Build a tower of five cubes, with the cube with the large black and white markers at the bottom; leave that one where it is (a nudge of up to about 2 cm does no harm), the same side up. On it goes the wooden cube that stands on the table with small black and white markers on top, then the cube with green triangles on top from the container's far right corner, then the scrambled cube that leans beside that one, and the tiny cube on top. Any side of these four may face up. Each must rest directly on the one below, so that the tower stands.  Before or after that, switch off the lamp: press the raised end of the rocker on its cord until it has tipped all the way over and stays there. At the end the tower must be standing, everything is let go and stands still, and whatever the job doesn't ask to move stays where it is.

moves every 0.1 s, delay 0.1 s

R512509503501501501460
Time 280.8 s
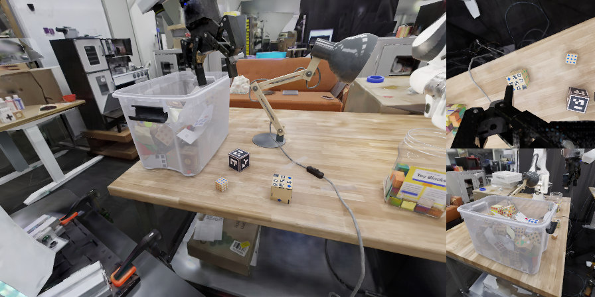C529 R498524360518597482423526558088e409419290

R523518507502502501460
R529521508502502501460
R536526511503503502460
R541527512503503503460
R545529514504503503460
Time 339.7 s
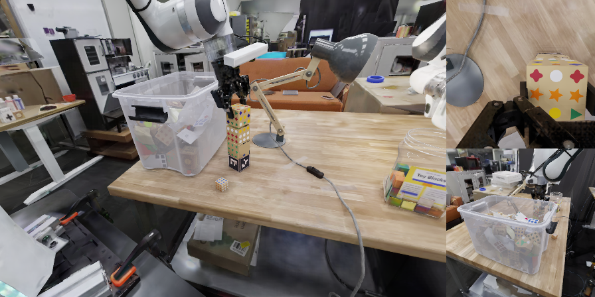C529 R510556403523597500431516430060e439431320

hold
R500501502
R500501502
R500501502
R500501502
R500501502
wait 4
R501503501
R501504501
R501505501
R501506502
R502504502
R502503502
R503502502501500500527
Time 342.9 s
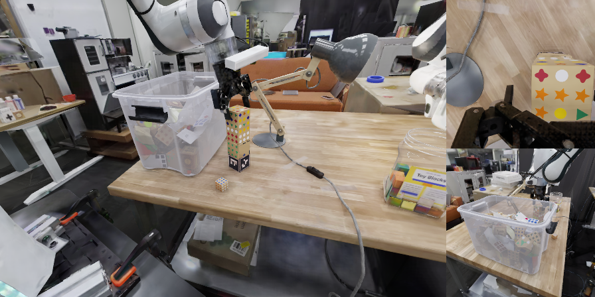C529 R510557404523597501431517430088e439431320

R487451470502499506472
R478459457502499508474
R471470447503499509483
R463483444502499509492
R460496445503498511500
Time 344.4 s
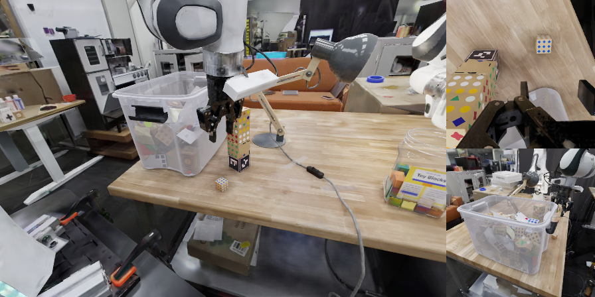C529 R496564373491599513430503429059e431424308

R507548488506499508500
R507534493505500506500
R507531497504500504500
R505527501504500503500
R503525502504499503500
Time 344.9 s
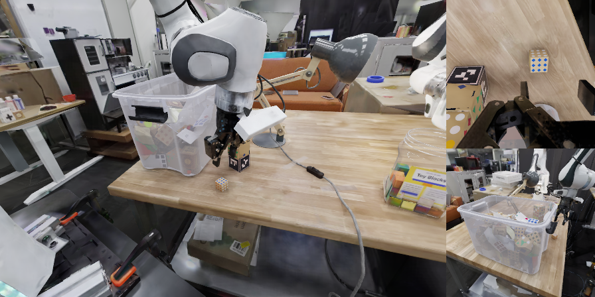C529 R498579368482597517430499429059e443430312

R502523501504500503500
R502516501504500502500
R502513502503500501500
R501510503
R500509504
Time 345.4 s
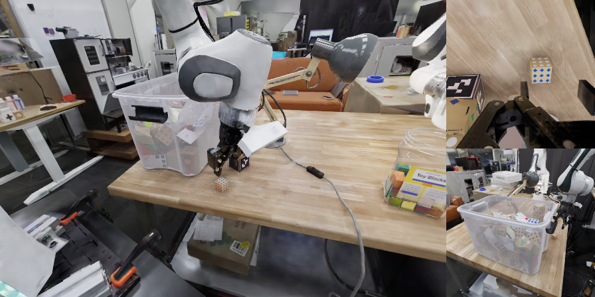C529 R498587368480596518430499428059e450434314

R499509504
R499510503
R499510503
R500509503
R500506502
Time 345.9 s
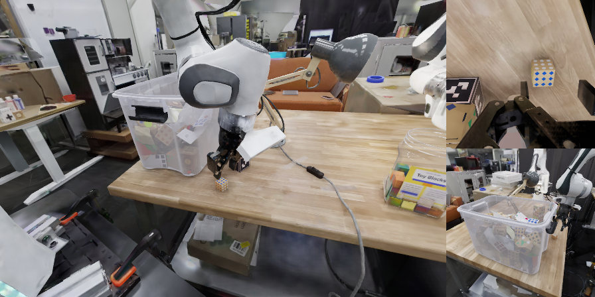C529 R497590369480596518430499428059e452436315

R501503502
hold
hold
hold
hold
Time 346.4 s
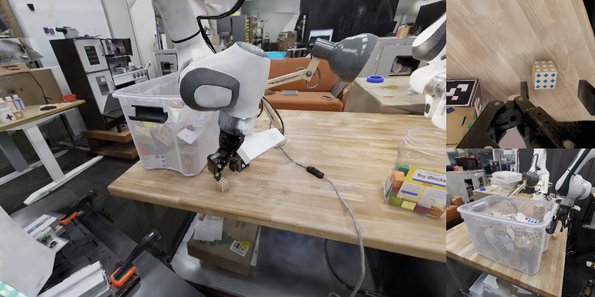C529 R497591370480596518430499428059e453437315

hold
hold
hold
hold
hold
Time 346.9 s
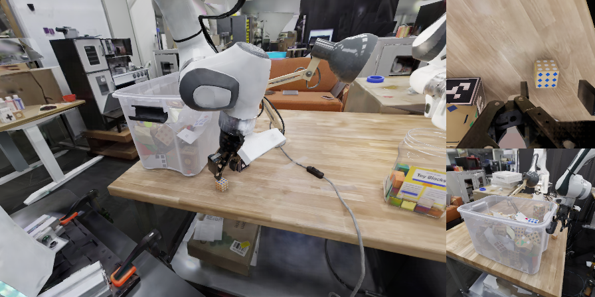C529 R497591370480596520430500428059e453437315

hold
hold
R497509501
R495518503
R495518502
R494521503
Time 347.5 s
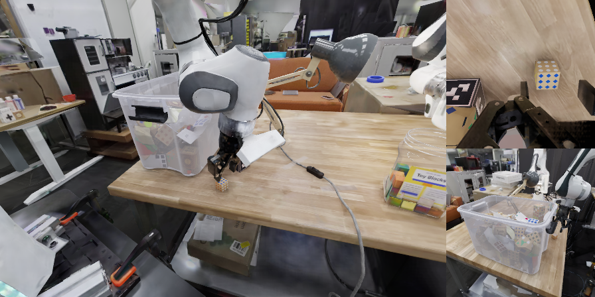C529 R497593370480596520430500428059e454438316

R496519503
R497517504
R499512504
R501511505
R501510505
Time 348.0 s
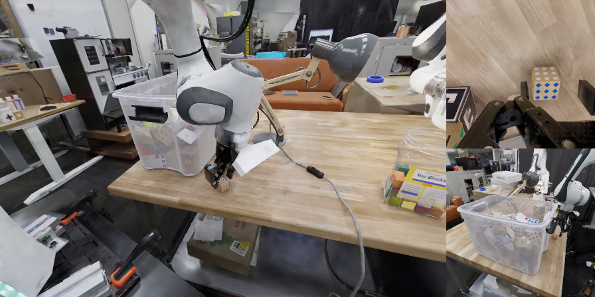C529 R494599370480596519430500428059e458441317

R501510505
R501510505
R501509505
R501508505
R501507504
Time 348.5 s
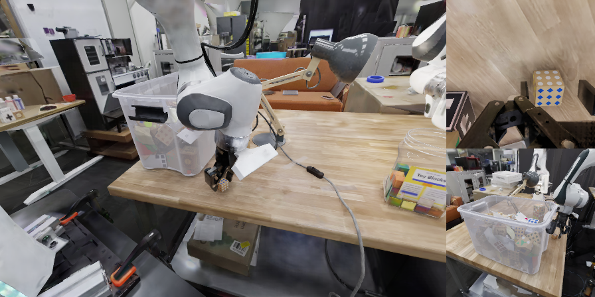C529 R494602371480596520430500428059e460444318

R502505504
R502503503
R502502503
R502501503
R502501503501500500460
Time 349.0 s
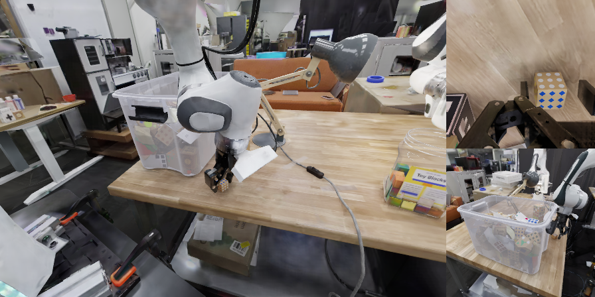C529 R494604372480596520430500428059e461445319

R502501502501500500460
R501501501500500500460
R500501500500500500460
R500500500500500500461
R500500500500500500469
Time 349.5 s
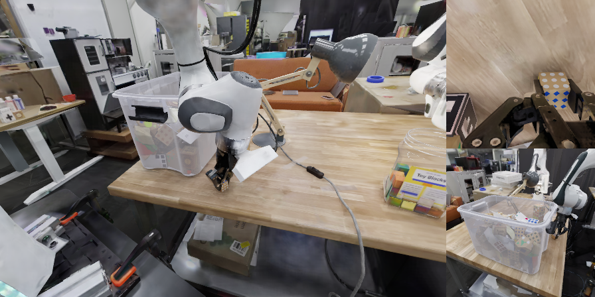C529 R494604372480596520430500428030e461445319

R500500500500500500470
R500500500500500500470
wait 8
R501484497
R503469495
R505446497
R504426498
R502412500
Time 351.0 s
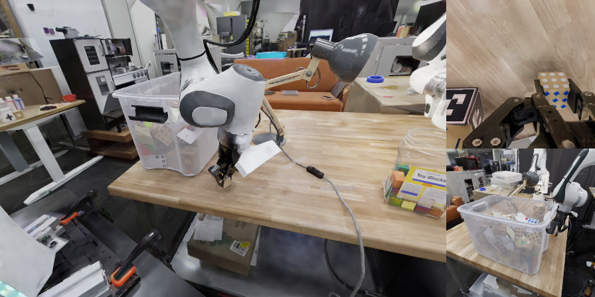C529 R497598373481596522430502428030e458442317

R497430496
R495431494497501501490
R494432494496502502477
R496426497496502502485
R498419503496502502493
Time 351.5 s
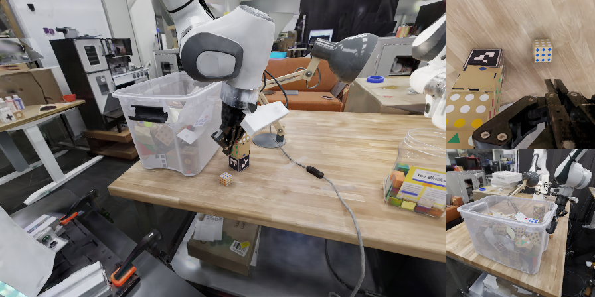C529 R500574377480595523431503428003e445431312

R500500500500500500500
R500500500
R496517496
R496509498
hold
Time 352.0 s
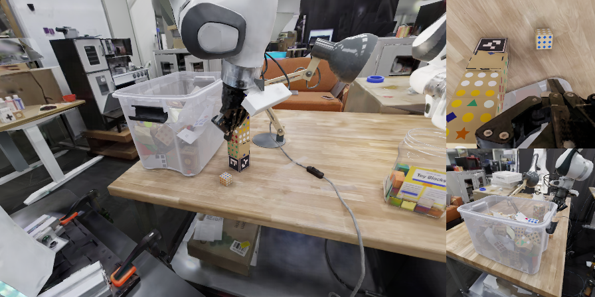C529 R500566379480595523431503428000e440428310

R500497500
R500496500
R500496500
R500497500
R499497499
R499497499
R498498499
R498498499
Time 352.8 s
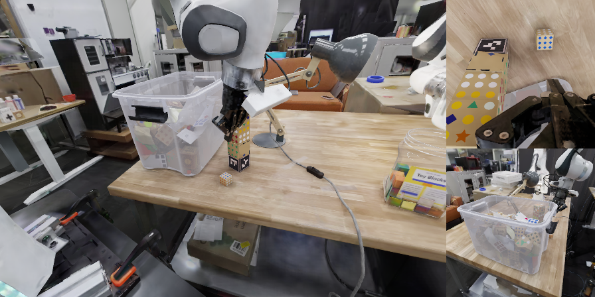C529 R501566379480595523431503428000e440428310

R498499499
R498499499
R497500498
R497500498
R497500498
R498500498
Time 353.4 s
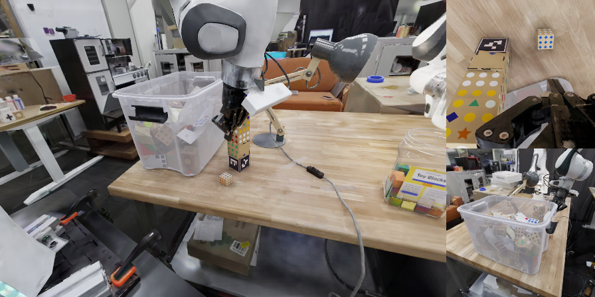C529 R501566379481595524431504428000e440428310

R498500499
hold
hold
hold
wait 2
R501514496501500502540
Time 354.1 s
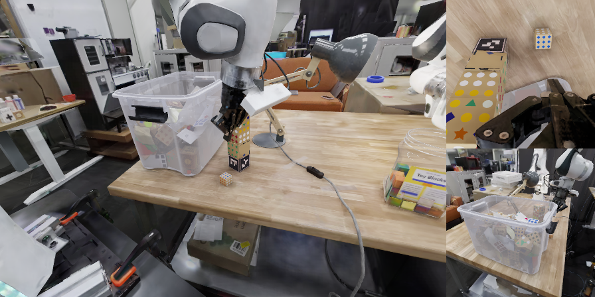C529 R500566379480595523431503428000e440428310

R502529493501499503540
R502531492501499503540
R505541493501499503540
R508544496502499502540
R511544498502499501532
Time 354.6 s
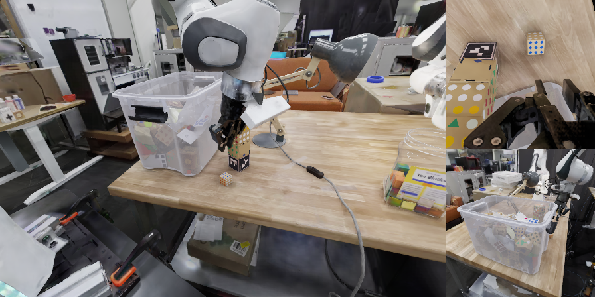C529 R498574375476594523431500427036e444430311

R512541500502499501523
R513534502502500500515
R513529505502500500506
R513525506
R512522506502500500500
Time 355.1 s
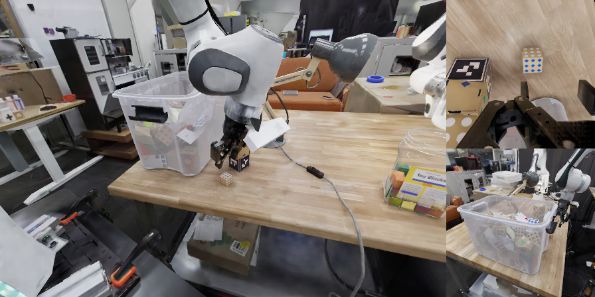C529 R498583373473594523432499427059e451435313

R512520506
R512519506503500500500
R512519506
R511519506
R511517506502500500500
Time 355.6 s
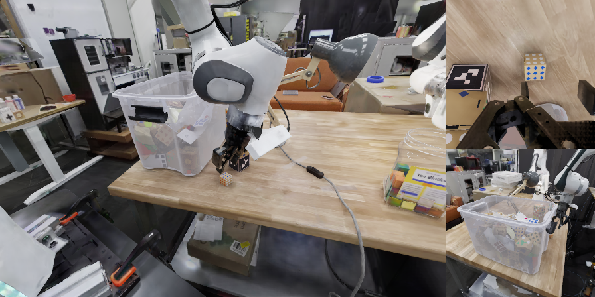C529 R499588374472593523432498426059e455437314

R510514506
R510511506
R509509506
R509508505
R507507505
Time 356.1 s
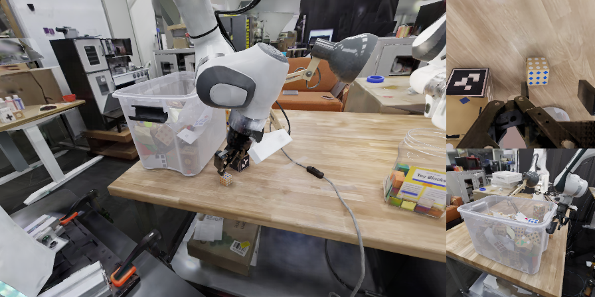C529 R500590374471593524432498426059e457439315

R505506503
R503504502
hold
hold
R499498499
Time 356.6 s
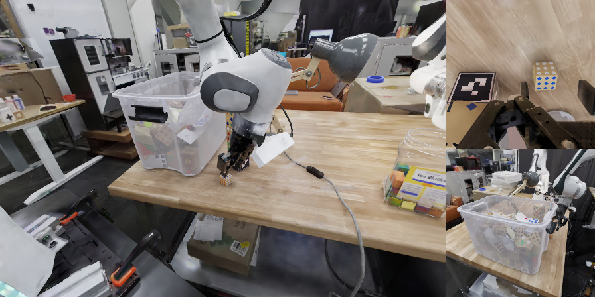C529 R502592375472592526432500427059e459441315

R499498499
R499498498
R499498498
R499498498
R499498498
R499498498
R499498498
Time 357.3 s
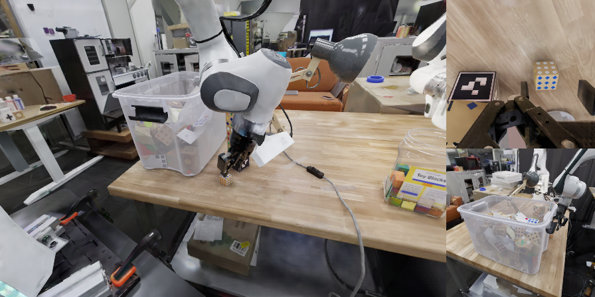C529 R502592376472593525433500426059e459441315

R499498498
R499498498
R498499498
R498500498
R498500498
R498500499
hold
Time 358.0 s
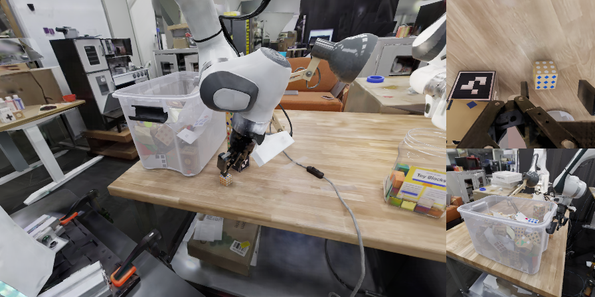C529 R501592375472593525433500426059e459441314

hold
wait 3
R498509503
R495518505
R496518505
R495523508
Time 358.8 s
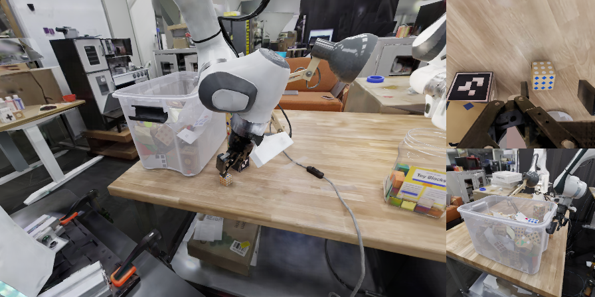C529 R501592375472593525432499426059e459441315

R495524510
R496524511
R497520511
R498518511
R500516511
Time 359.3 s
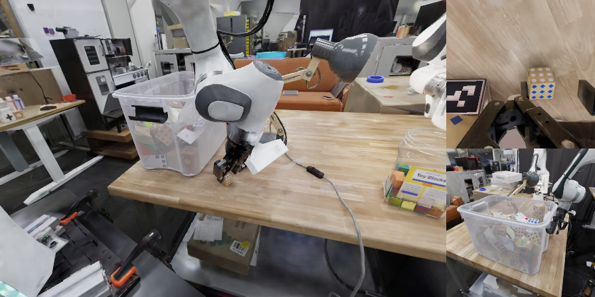C529 R498598375472593524432499426059e462444316

R500516511
R501517512
R501516512
R502515512
R502514512
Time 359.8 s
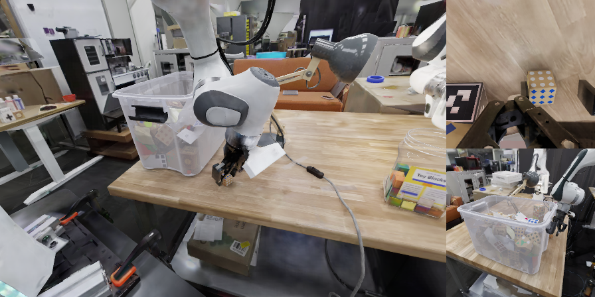C529 R497601376472593524432498426059e463446317

R503512511
R503510510
R503509510
R503508510
R503508510502500500460
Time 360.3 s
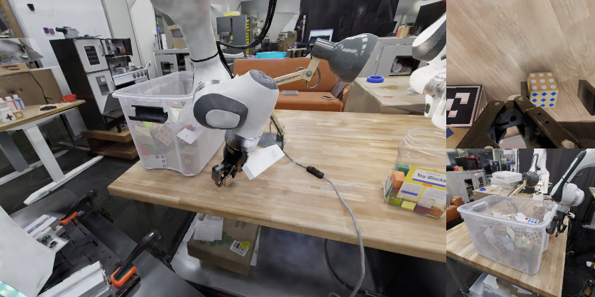C529 R497602376472593524432498426059e464447317

R503508510502500500460
R503508509502500500460
R502506506501500500460
R501504504501500500461
R501501501501500500469
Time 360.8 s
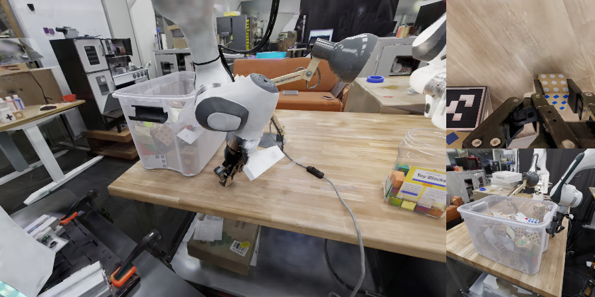C529 R497604378472593525432499427030e465449318

R500501500501500500470
R499501499500499500470
hold
hold
hold
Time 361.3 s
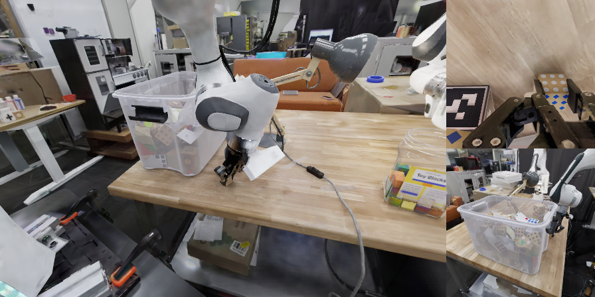C529 R498604379472593525432500427030e465449318

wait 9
R500486495
R500470491
R496447490
R491425488
R486409488
R485425486
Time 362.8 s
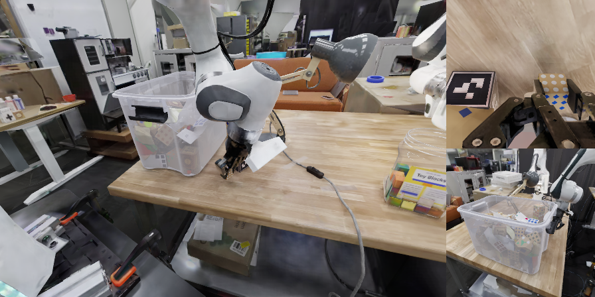C529 R498595380472593526434501425030e460444317

R482424486498503501490
R483424490498503501490
R485418495498504502490
R492412502498504501490
R498410506498503501490
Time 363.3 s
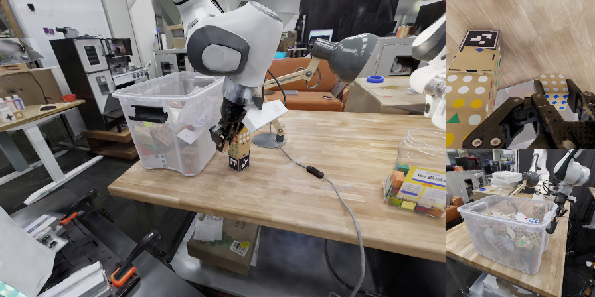C529 R497570381472592526434501425030e445430311

R506414513498503501490
R512419518497503501490
R518439523496503501490
R522457527496502501490
R523472529496502502490
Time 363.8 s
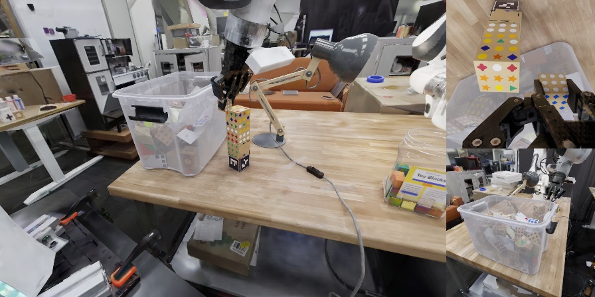C529 R500542390473592528433503426030e434425307

R517485521496502502490
R517500519496502503490
R516508516496502503490
R516511515497502502490
R515510514497502502490
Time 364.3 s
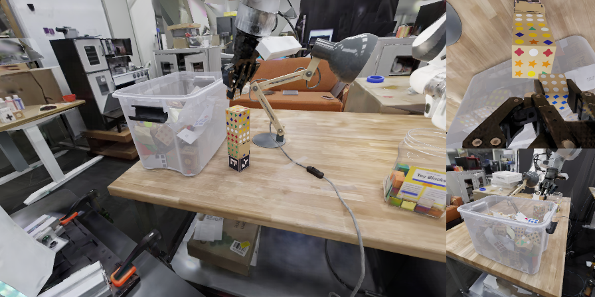C529 R507541400473592527433502426030e441429311

R512504509497502501490
R509504504497502500490
R506504500497502500490
R504504498497502500490
R503504497497503499490
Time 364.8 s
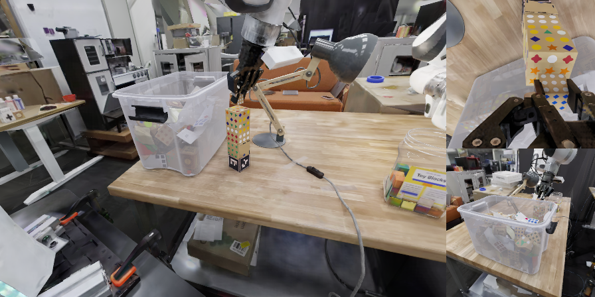C529 R509545403471592527433501426030e446432314

R504504497497503499490
R504503497497502499490
R503503496497502499490
R504503496497502498490
R504500497497502498490
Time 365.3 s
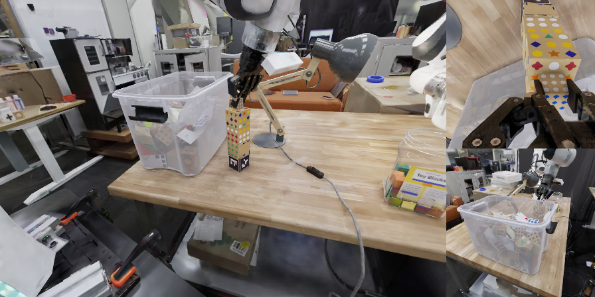C529 R509548403470592527433500426030e448433315

R503498496498502498490
R503498496498503498490
R503498496498503499490
R503498496497502499490
R502498496497502499490
